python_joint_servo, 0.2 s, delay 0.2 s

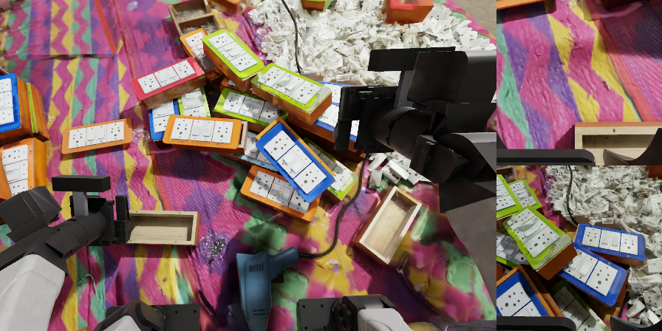R joints 0 72 70 -42 0 -1, 332 -208 219, 72 0 -69, 1 -100 1, 72. L joints 33 67 32 -29 18 32, 203 301 33, 51 -5 -86, -6 -100 2, 58. Camera 114 7 613, 37 -2 -93, -3 -100 1
right.servo_j([0.004, 1.261, 1.221, -0.728, 0.001, -0.016])
right.gripper.move(0.072)
left.servo_j([0.574, 1.164, 0.551, -0.513, 0.322, 0.557])
left.gripper.move(0.058)

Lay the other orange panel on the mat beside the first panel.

left.servo_j([0.564, 0.956, 0.565, -0.533, 0.313, 0.550])
left.gripper.move(0.059)
